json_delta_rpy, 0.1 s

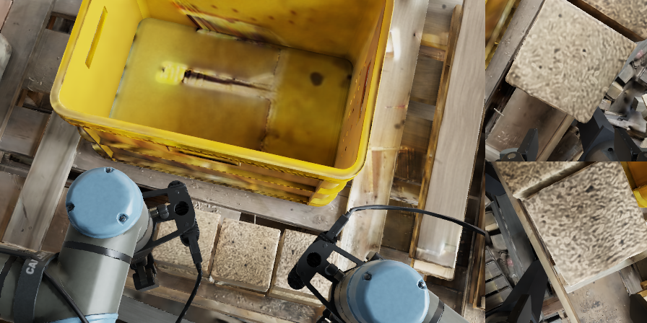R 217 -151 238, 7 2 -100, 91 -41 6, 88. L 210 160 246, -4 -1 -100, -84 -54 3, 71. Camera 129 -19 1151, 27 7 -96, 25 -97 0

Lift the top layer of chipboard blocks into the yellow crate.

{"right": {"position": {"x": -0.5, "y": 1.8, "z": -10.6}}, "left": {"position": {"x": 0.3, "y": -1.0, "z": -10.6}, "grip": 0.82}}
